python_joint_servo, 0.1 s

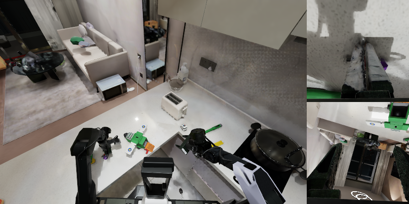R joints 30 85 -54 4 3 155, 328 -141 246, 59 45 -67, -73 65 -21, 65. L joints 4 122 -65 23 -2 64, 339 352 12, 1 -2 -100, -87 -49 0, 4. Camera -50 2 966, 70 3 -72, 4 -100 0
right.servo_j([0.518, 1.483, -0.941, 0.074, 0.057, 2.708])
right.gripper.move(0.065)
left.servo_j([0.067, 2.134, -1.137, 0.407, -0.032, 1.118])
left.gripper.move(0.004)

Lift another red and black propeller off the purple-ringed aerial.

left.servo_j([0.072, 2.125, -1.163, 0.439, -0.027, 1.123])
left.gripper.move(0.000)
